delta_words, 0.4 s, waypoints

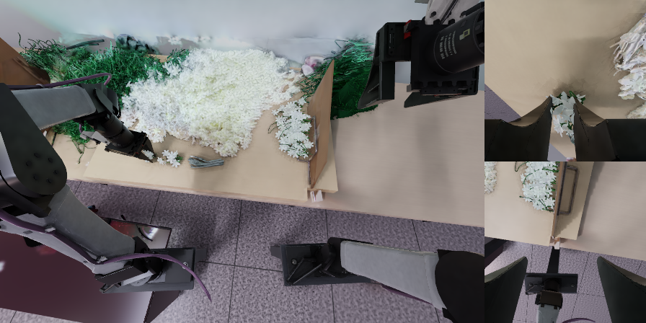R 266 245 235, -3 88 48, 100 0 6, 87. L -302 548 260, 1 100 -3, 27 3 96, 21. Camera 564, 2 91 41, 100 -2 0

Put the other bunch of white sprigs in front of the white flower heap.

R right 0 L right 0 tipaway 0 open 30
